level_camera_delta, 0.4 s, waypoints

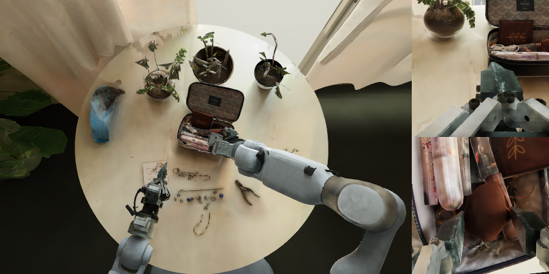R 49 1319 268, -26 89 37, 22 -32 92, 48. L -131 1255 169, 26 27 93, 96 1 -27, 0. Camera 1353, 0 98 20, 100 0 0

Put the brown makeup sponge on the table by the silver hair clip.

R516439504500499499493 L500500500500500500500
